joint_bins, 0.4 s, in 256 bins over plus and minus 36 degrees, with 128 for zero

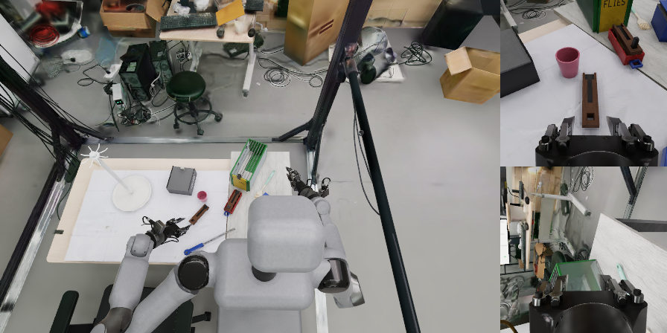R joints -70 67 25 124 115 -7 47, 507 -137 158, 82 36 -45, -41 -18 -89, 45. L joints 129 -43 -71 -117 -31 14 40, 271 361 58, 54 -43 -72, -62 -78 0, 47. Camera -105 30 1365, 47 1 -88, 1 -100 -1

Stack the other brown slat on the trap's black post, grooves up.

128 128 128 128 128 128 128 129 110 136 158 138 132 125 113 140
